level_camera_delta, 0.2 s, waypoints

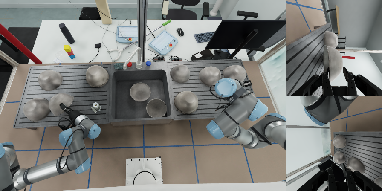R 548 707 344, 68 66 33, -70 72 1, 35. L -493 886 277, -78 28 56, -23 -96 16, 49. Camera 1186, 2 93 37, 100 -2 0

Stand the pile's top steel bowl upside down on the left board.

R500499500500499501501 L506514497487501482529
